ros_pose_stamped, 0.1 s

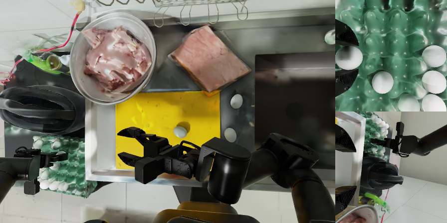R 192 258 427, 10 91 -40, 98 -4 17, 60. L 78 682 120, -6 3 -100, 4 100 3, 41. Camera 299 7 1081, -1 16 -99, 1 -99 -16
right_pose: {position: {x: 0.1923, y: 0.2585, z: 0.4270}, orientation: {x: -0.569, y: -0.613, z: -0.441, w: 0.326}}
right_gripper: {position: 0.0603}
left_pose: {position: {x: 0.0777, y: 0.6818, z: 0.1201}, orientation: {x: -0.020, y: -0.999, z: -0.017, w: 0.033}}
left_gripper: {position: 0.0415}

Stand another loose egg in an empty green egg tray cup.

right_pose: {position: {x: 0.1923, y: 0.2585, z: 0.4270}, orientation: {x: -0.568, y: -0.614, z: -0.441, w: 0.326}}
right_gripper: {position: 0.0617}
left_pose: {position: {x: 0.0744, y: 0.6791, z: 0.0996}, orientation: {x: -0.019, y: -0.999, z: -0.016, w: 0.036}}
left_gripper: {position: 0.0353}
